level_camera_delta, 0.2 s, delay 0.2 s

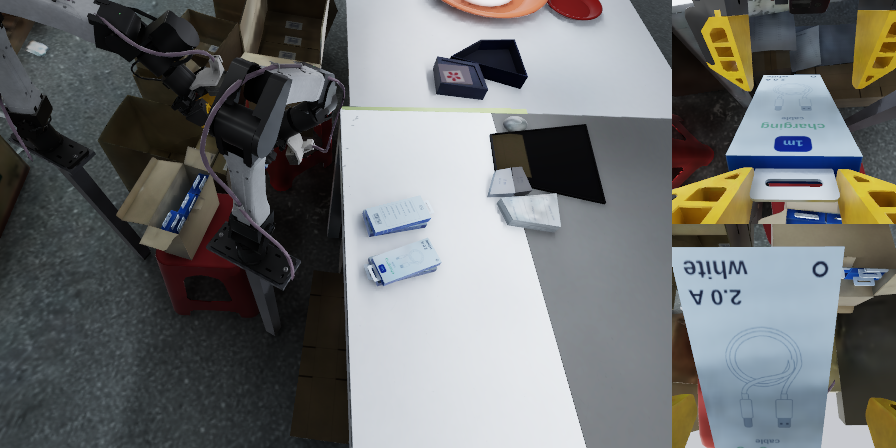R -139 741 631, -74 66 10, -17 -3 -99, 86. L -219 686 654, 62 77 -13, -17 -3 -99, 40. Camera 865, 6 87 48, 100 -7 0

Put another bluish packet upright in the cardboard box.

R597489505513496476501 L427505466512506542495
